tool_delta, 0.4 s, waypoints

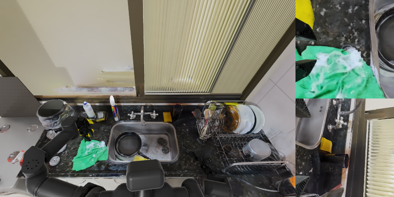R 304 897 449, -28 24 93, 96 -1 29, 108. L -468 1006 513, 1 100 1, -6 1 -100, 41. Camera 1075, 0 73 69, 100 0 0

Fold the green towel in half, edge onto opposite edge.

L494494547500500500490
